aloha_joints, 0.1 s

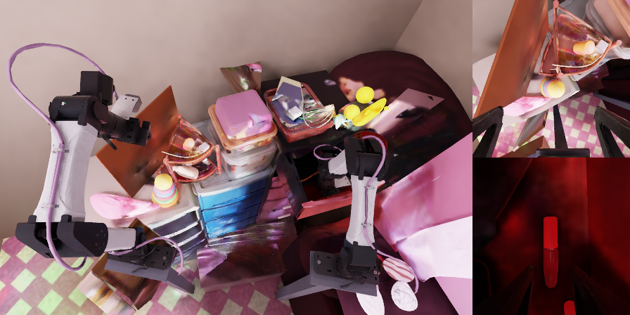R joints 6 146 68 -7 22 72, 366 -404 38, 8 -38 -92, -96 -28 3, 37. L joints 12 75 91 -79 5 12, 282 347 515, 46 -5 -89, -14 -99 -2, 90. Camera -149 28 1092, 54 1 -84, 6 -100 2
[0.208, 1.313, 1.596, -1.379, 0.091, 0.210, 1.00, 0.105, 2.552, 1.179, -0.114, 0.387, 1.259, 0.41]

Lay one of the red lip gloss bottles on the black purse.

[0.208, 1.313, 1.596, -1.379, 0.091, 0.210, 1.00, 0.103, 2.555, 1.172, -0.125, 0.391, 1.266, 0.40]
